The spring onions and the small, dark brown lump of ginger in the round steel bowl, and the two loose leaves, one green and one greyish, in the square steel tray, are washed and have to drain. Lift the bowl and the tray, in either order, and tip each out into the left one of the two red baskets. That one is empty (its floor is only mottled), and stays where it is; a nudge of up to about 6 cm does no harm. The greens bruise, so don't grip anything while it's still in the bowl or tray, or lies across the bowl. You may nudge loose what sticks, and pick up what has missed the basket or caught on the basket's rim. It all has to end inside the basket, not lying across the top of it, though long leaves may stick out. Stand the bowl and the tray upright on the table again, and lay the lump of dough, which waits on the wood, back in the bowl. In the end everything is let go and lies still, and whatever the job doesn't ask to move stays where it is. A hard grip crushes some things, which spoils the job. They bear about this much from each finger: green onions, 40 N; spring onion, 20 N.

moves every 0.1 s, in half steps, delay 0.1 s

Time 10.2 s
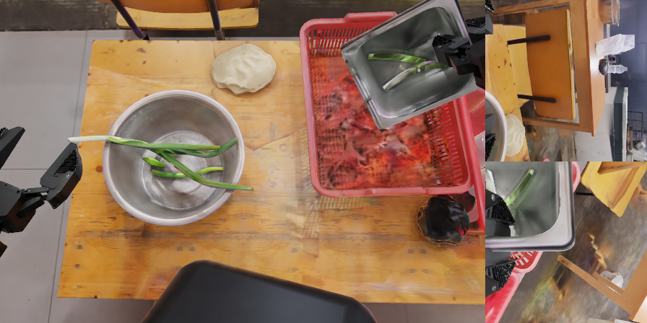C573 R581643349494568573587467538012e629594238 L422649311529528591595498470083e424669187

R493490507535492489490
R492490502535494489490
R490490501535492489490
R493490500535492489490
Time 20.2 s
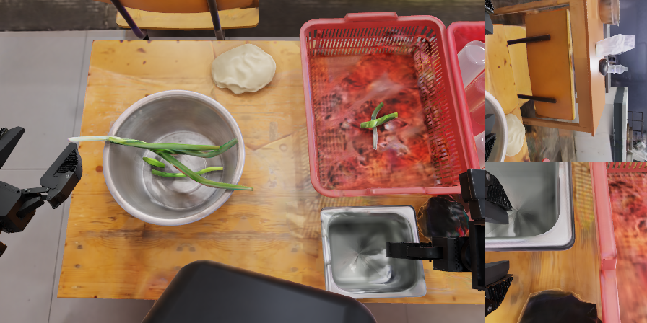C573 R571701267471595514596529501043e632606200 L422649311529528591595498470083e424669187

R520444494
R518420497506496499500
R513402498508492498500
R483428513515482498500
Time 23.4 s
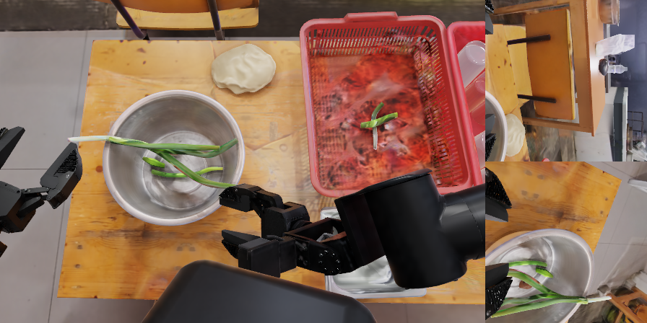C573 R486677279429565527494457590047e607601271 L422649311529528591595498470083e424669187

R474512496507488500500
R481508500507490500500
R485508498504492500500
R490504501
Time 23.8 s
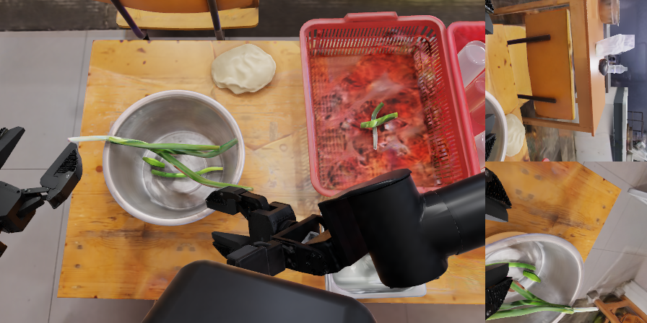C573 R481678279427564524486452587047e603602275 L422649311529528591595498470083e424669187

R493504500503496499500e488492509
R488504500503494499500e484490511
R487504502504494500500
R487504502506494499500
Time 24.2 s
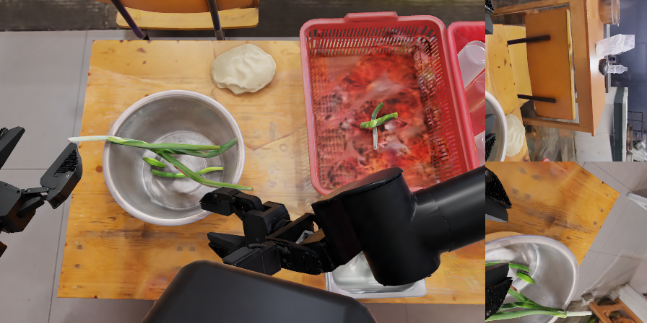C573 R479679278426564523483450585047e600601277 L422649311529528591595498470083e424669187

R491502499
R496500502
R499500506
R500500504
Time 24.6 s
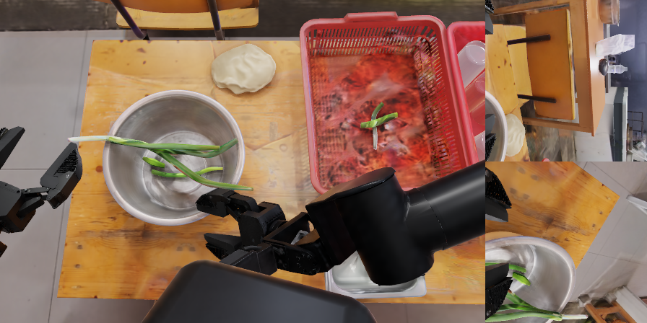C573 R478680278426564522481449584047e598601278 L422649311529528591595498470083e424669187

hold
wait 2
R495504504
R491508504
R471524505502498501500
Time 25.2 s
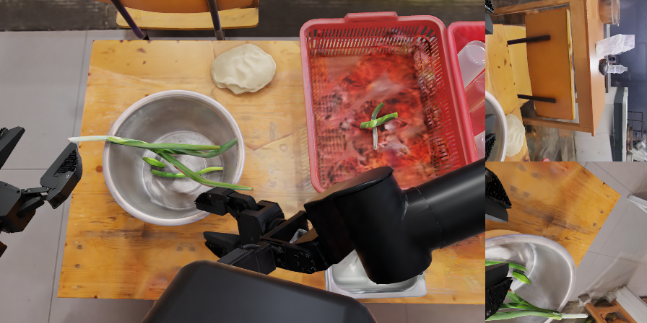C573 R477680279426564522481449584047e597601279 L422649311529528591595498470083e424669187

R454538509
R450544512499500502492
R457538513499500502492
R465532511498500499494
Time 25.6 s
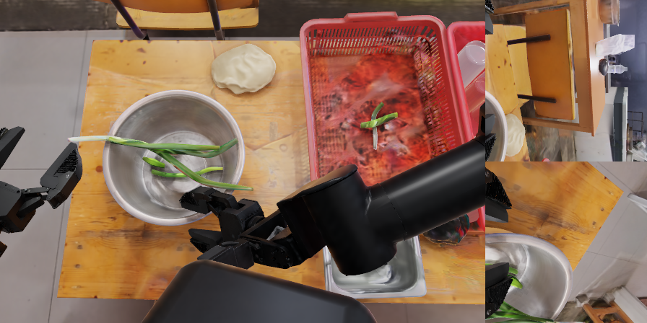C573 R468687281426563522480448583044e589607283 L422649311529528591595498470083e424669187

R471526508
R476520504
R487514502
R489510503499500502495
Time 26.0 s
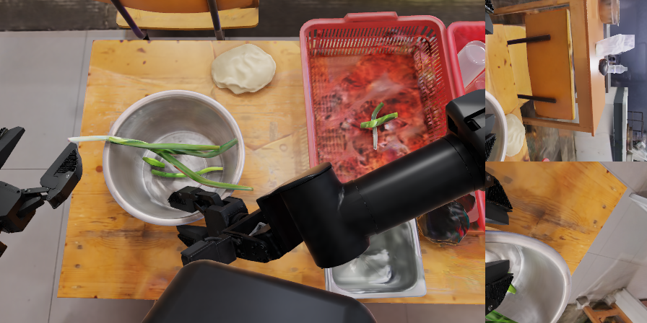C573 R463692282426564522480448583040e582610285 L422649311529528591595498470083e424669187

R487510502499500502495
R488512500
R489512498
R490510501
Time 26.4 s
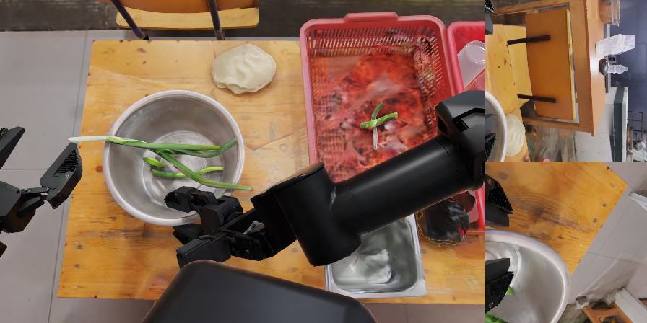C573 R461694283426563522480448583036e580612285 L422649311529528591595498470083e424669187

R489510498
R491510499
R494506499
hold
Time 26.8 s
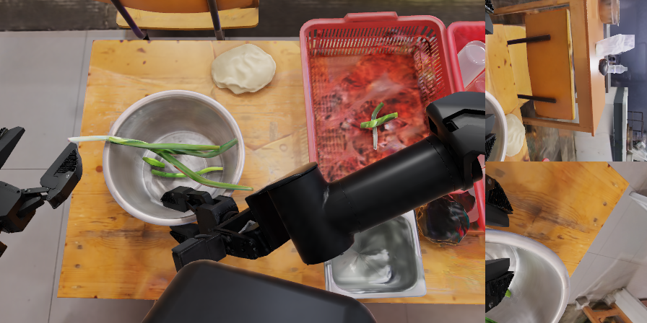C573 R459695284426563522480448583036e579613286 L422649311529528591595498470083e424669187

R499502494
R499500494
R500500496
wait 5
R500502500500502500465
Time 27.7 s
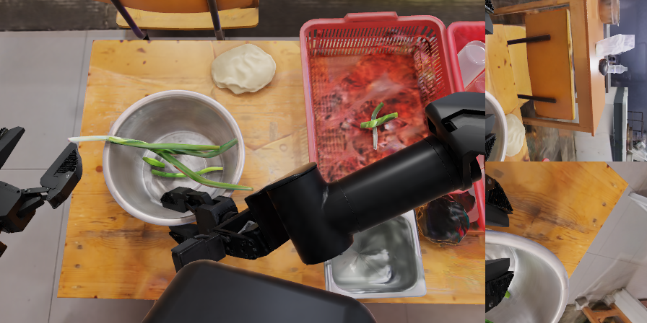C573 R459695283426563522480448583036e578614286 L422649311529528591595498470083e424669187

R499502502500502500465
R499500502500500500474
R499498502502500501487
R499498502502500501487
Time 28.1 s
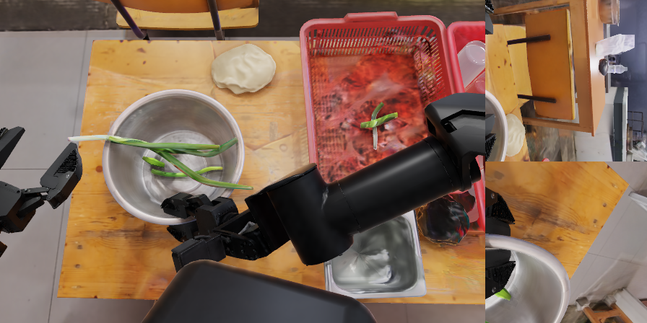C573 R459696283426563522480449583014e578614286 L422649311529528591595498470083e424669187

R499498502500500500487
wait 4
R504484505500502500490
R511470509500506500490
R523436519502512501490
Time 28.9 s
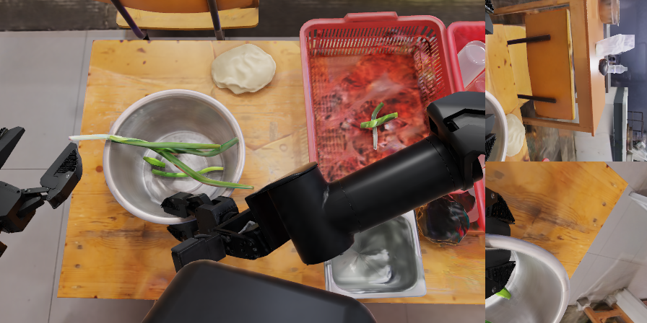C573 R460694284426564522481449584014e579612286 L422649311529528591595498470083e424669187

R533410523502516501490
R535388531505518503490
R534382533505520503490
R542392535503526502490
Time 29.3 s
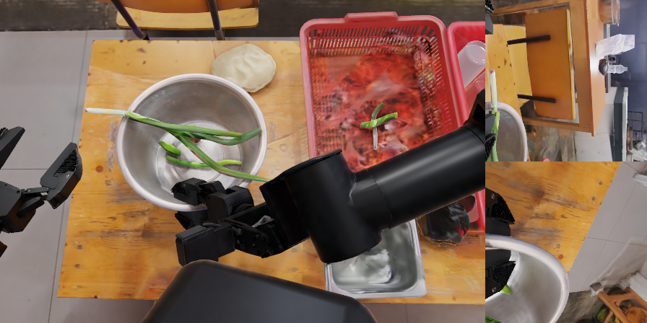C573 R468678288430565531492450586014e586604284 L422649311529528591595498470083e424669187

R545398537502528504490
R548420537501530506490
R546436536501532506490
R549460530498534503490
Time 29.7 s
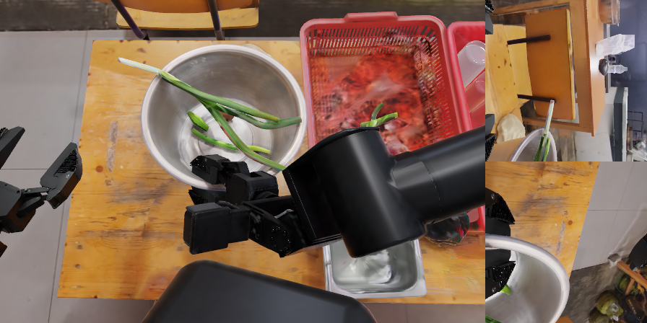C573 R478661294438565544512452587014e593595281 L422649311529528591595498470083e424669187

R553468533498536503490
R555476532495538504490
R554480531494538506490
R554482531494538506490
